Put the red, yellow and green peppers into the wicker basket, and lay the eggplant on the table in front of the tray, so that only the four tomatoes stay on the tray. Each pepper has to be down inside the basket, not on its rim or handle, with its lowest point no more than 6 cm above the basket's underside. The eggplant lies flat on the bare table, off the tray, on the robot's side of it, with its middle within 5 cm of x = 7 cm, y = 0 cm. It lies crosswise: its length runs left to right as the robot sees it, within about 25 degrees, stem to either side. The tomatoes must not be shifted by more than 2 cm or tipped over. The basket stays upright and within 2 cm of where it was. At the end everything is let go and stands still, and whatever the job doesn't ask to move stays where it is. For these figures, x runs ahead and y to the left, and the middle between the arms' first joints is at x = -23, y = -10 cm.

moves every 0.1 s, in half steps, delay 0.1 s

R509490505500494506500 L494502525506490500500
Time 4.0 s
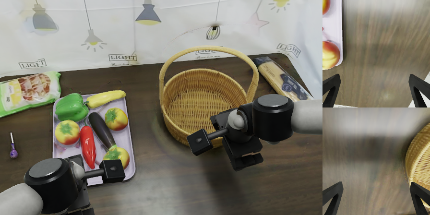C555 R540677338500600501470499595089e610589302 L454679309499600501531501405089e419592243

R515482511501486515500 L491504548513482498500
R529476516502484520500 L487506565520476498500
R533476515502484520500 L492512563518474495500
R535476515502484520500e515444442 L492512565518472495500e500536534
R534474519503484522500e509450446 L491512567518472495500e502538532
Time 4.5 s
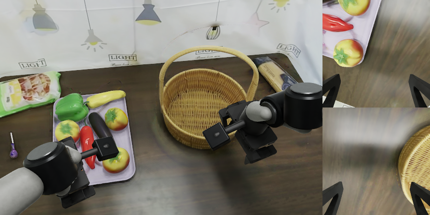C555 R545672340481598499455492589089e615580291 L450680326499598518552516416089e418601248

R535466528508484521500 L491508568518474495500
R530460531510484522500 L489504574521474494500
R531468521508484521500 L492514563516472495500
R531470521508484521500 L493514561516472495500
R531470522508484521500 L496510564519474493500
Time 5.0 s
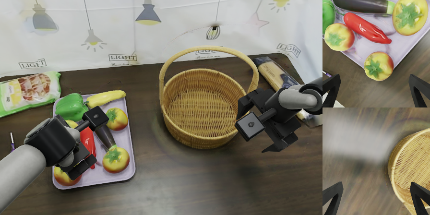C555 R552663345463593501443476579089e616573282 L446680345495593536571528435089e420614256

R531474521508484521500 L494510565519474493500
R530474518510486522500 L492512563516474495500e525556533
R528472517510486522500 L496510566517474493500e529554534
R530472518510484522500 L494504570519474493500
R529474520510484522500 L494506570519474493500
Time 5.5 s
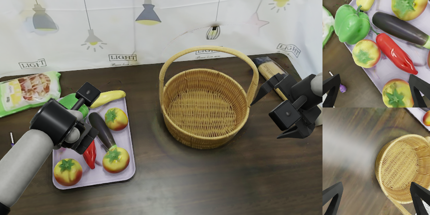C555 R559656350447585502439460568089e617572281 L442680361489587549583535457089e426627262

R530476518512486523500 L498514566520476492500
R526476517512486521500 L494512565519478493500
R512486508506492513500 L497506543512488495500
R504490506505494510500 L501508536509492497500
R503490503505492512500 L494510538511490497500
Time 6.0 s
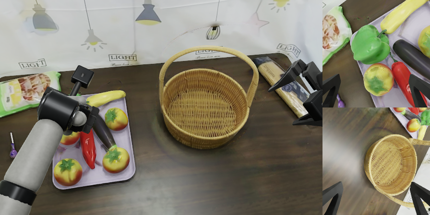C555 R565651353436577503439447559089e617573283 L440683374485581556590534474089e434637269

R508490509505492510500 L493512540509490497500
R506494506504496508500 L500510527507494498500
R497496501501496504500 L499508523
L496508520
R495498503 L496512513
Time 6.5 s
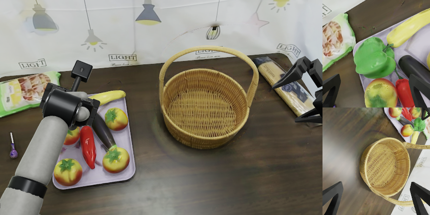C555 R567650354433574503440442556089e617574284 L438687380483579559592534481089e438640272

R496500501 L498506512
R496500501 L502502513
L503504511e511510506
L505506512501500498500e513510506
L505508510
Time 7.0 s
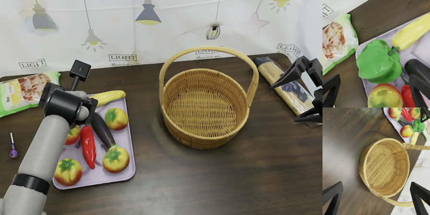C555 R566650354432573503440442555089e617574284 L437688383482578560592535482089e439640274

L503508505
L501502504
L505498504
L503500503
L503500503
L503498503
hold
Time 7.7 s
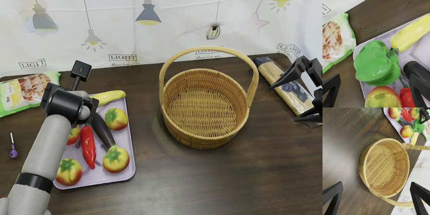C555 R566650354432573503440442555089e617574284 L438689383483579559592534482089e441641275

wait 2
L503516516
L502530532500496500500
L499538535
L500536538
L495528530
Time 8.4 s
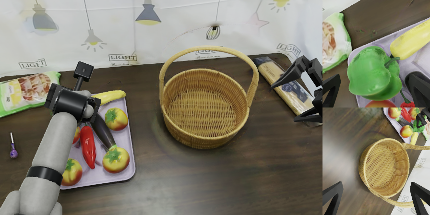C555 R566650354432573503440442555089e617574284 L437697389482579559593534483089e446640280

L495524523
L498514520
L500508515
L499500508
L499496504
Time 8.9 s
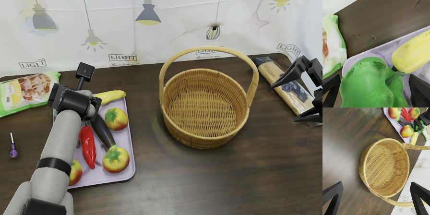C555 R566650354432573503440442555089e617574284 L437702393482579559593534483089e450639285

L497496501500500500460
L497496501500500500460
L497498501500500500460
L496502499500500500475
L499504497500498500491
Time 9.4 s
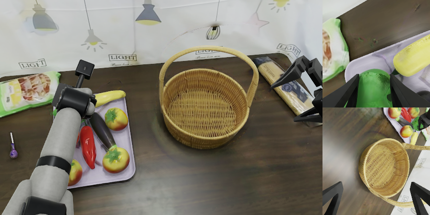C555 R566650354432573503440442555089e617574284 L436700394482578560592534483032e450638285

L497504497
L499504497
L499504497
hold
L499490497497502501500
L499478497
L504454495
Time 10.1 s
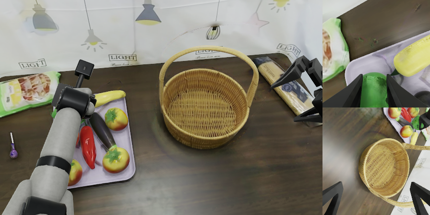C555 R566650354432573503440442555089e617574284 L436700393481579559592535483030e449638285

L508438494
L512426495
L509426490502498501500
L504450495
L500478500
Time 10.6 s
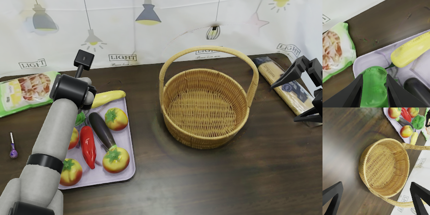C555 R566650354432573503440442555089e617574284 L440686391483579559593533483030e445637283

L496494501
L496494499
L496494499
L496494499
L497496501
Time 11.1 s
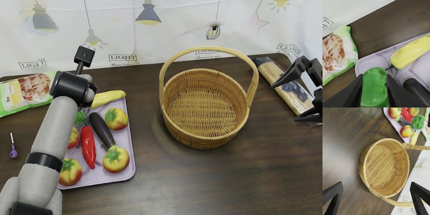C555 R566650354432573503440442555089e617574284 L439686391482579559593534483030e445636282

hold
hold
L502500488495508509515
L502502475489516515515
L496504467483520520526
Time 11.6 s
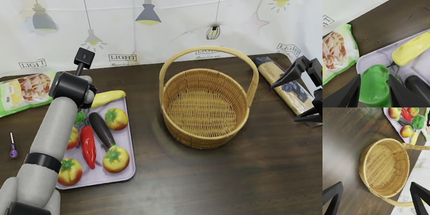C555 R566650354432573503440442555089e617574284 L439687388481580556590537478044e443634282

L493496470483522522519
L492494472484522524528
L493494475485520520519
L495496484489514513511
L494496487492510512512
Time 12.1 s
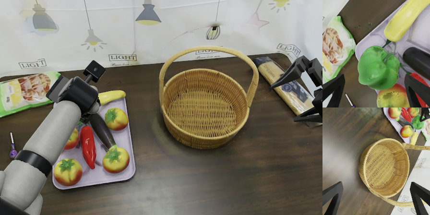C555 R566650354432573503440442555089e617574284 L439688381476584549578546458079e438627280

L495498488492512512511
L500502487491512510506
L497498491493510508500
L497498497495508509500
L497504497495508509500
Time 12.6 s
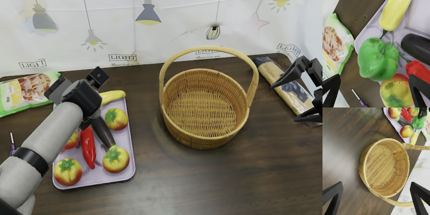C555 R566650354432573503440442555089e617574284 L439688378473585545570550449089e437623281

L499506497494508506500
L497506497494506504500
hold
L503498505
L503500505
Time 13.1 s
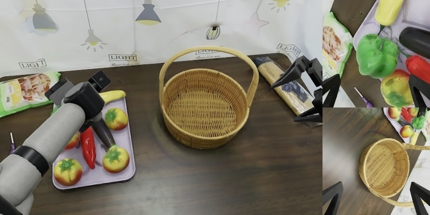C555 R566650354432573503440442555089e617574284 L438689377471585543566550445089e437621281

L503500503
hold
hold
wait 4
L499500504492508498500
L499500508483514494500
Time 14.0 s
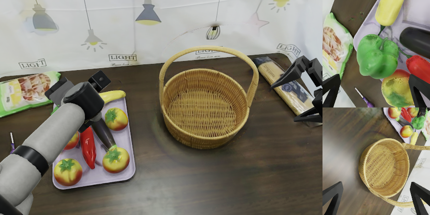C555 R566650354432573503440442555089e617574284 L438690377475588541565546439089e438618282

L489494513478518495500
L493488521478522495500
L500498519485518495500
L499504516490510497500
L503510511493508496500
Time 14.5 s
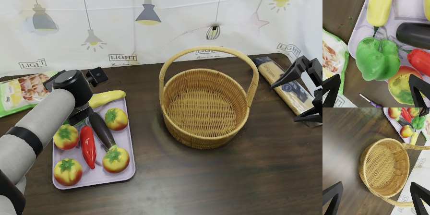C555 R566650354432573503440442555089e617574284 L436689381483593531557535426089e440612286

L503510505495506496500
L501508504
L501508504
L501512504
L501512504
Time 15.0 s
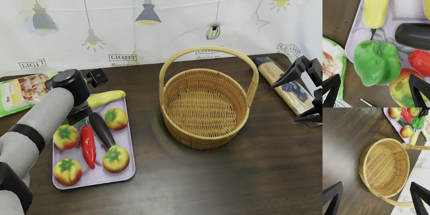C555 R566650354432573503440442555089e617574284 L436692382484594529555533423089e442612288

L501510503
L502506501
hold
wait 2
L499516508498498499500
L496534511496498499500
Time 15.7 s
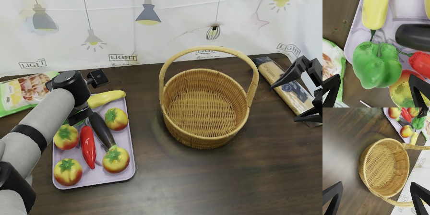C555 R566650354432573503440442555089e617574284 L435693383484594529555533423089e444613289

L501542509
L504544508
L503534509
L502528507
L504520506
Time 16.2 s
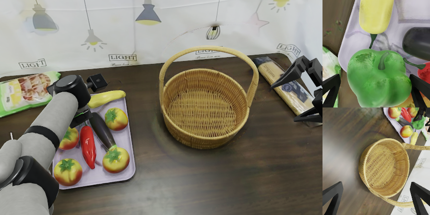C555 R566650354432573503440442555089e617574284 L434703385485595527556531423089e450617293

L503514503
L501506504
L496500505
L499500504
hold
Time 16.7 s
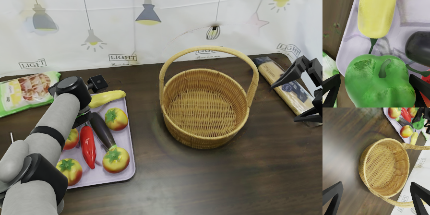C555 R566650354432573503440442555089e617574284 L434704386485595528556531423089e452618294

L502500501498500499477
L502500501498500499477
L502500501500500500488
L500500500500500500492
L498500499500500500492
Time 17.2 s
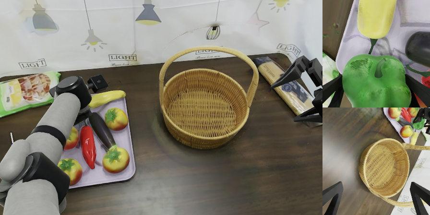C555 R566650354432573503440442555089e617574284 L434704386485595527556531423075e452617294

L498498499500500500492
L500488500
L500476500
L503458499
L498442499
L502430494
L504426489
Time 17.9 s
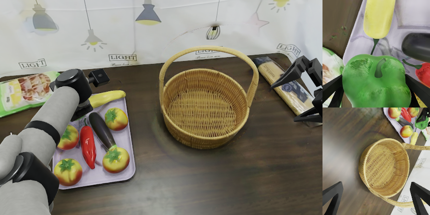C555 R566650354432573503440442555089e617574284 L437692386486595527555530422075e448613292

L501452492
L492480498
L496500494
L496506492
L494506492
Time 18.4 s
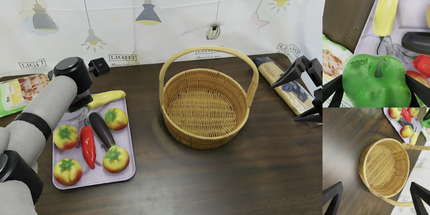C555 R566650354432573503440442555089e617574284 L438687386485595528555532422075e445609291

L496504494
L497504495
hold
hold
hold
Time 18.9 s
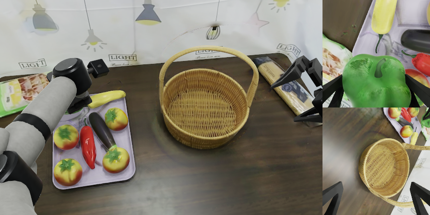C555 R566650354432573503440442555089e617574284 L437688385485595528555531423075e444610290

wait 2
L528492492503502499481
L554486484504504495490
L569478487508506496490
L565476487508506496490
L564480485508506496490
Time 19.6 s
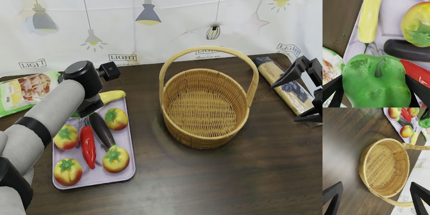C555 R566650354432573503440442555089e617574284 L450685381490595529554530421075e442610288

L558480483508504496490
L562480484508504494490
L567484482508504494490
L565482481508504494490
L566480484508506494490
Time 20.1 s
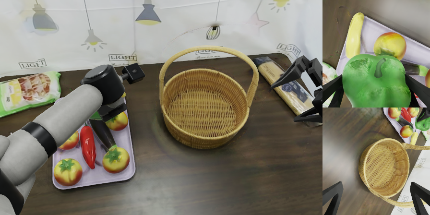C555 R566650354432573503440442555089e617574284 L466681376496594535553531421075e439611285

L564478485508504494490
L564478485508504494490
L568478484509504492490
L569474487509504492490
L569474489509504492490
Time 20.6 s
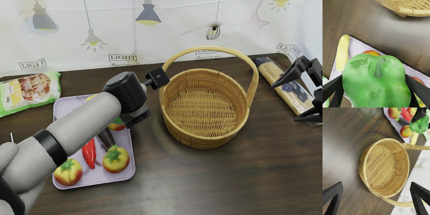C555 R566650354432573503440442555089e617574284 L482677370502592539552532421075e439615285

L575474488509504490490
L578474492511506491490
L578476492511506491490
L577480495512506489490
L578484498513506487490
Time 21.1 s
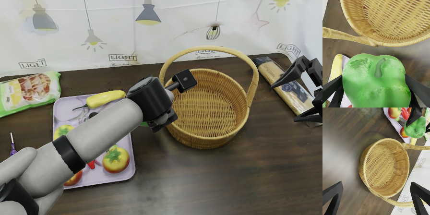C555 R566650354432573503440442555089e617574284 L500673367511589545551534421075e443621286

L578490506514506488490
L580494513516508488490
L574504526518508491490e533520515
L573512534517510493490e537516516
L557522544514508496490
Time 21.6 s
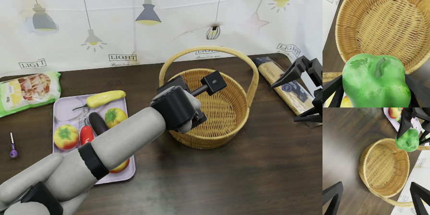C555 R566650354432573503440442555089e617574284 L518675371522582553548538421075e451628289

L550522554516508497490
L540526559512506502490
L533530561509504505490
L530528562509504505490
L528528562508504507490
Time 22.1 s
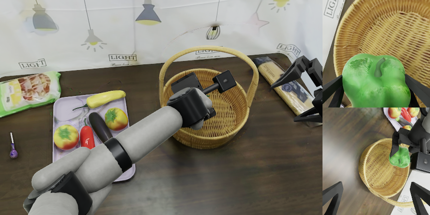C555 R566650354432573503440442555089e617574284 L524684384521579558545545423075e461630294

L523534558506504508490
L523534552504504506490
L521518532
L520516523504502501490
L512516527
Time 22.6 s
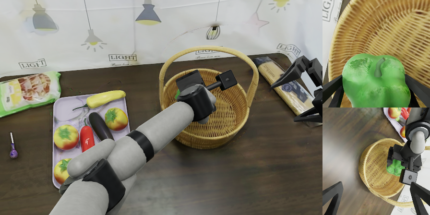C555 R566650354432573503440442555089e617574284 L526693393516579559541549423074e473629298

L514518523502502501490
L511516518
L514506515504502501490
L515502513
L513502511
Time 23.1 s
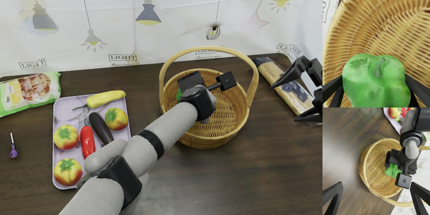C555 R566650354432573503440442555089e617574284 L527698396515579559540550423074e479629299

L507502511
L506504508
L508502509
L506506506
L504510506
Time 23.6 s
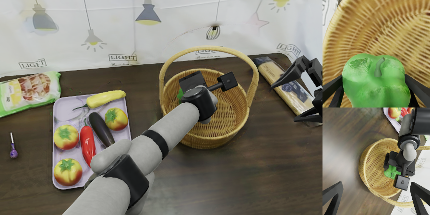C555 R566650354432573503440442555089e617574284 L528700398516578560540551423074e482629299

L503508503500500500517
L503506499500500500517
L503504499501500498514
hold
L501498504
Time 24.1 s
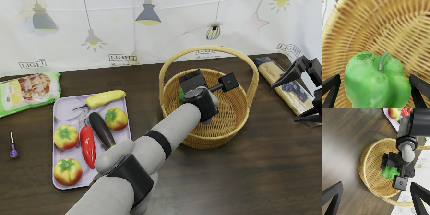C555 R566650354432573503440442555089e617574284 L528701398516579560540550423089e483629300

L503496505
L503496503
hold
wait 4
L499478485497502503500
L497456470496504505500
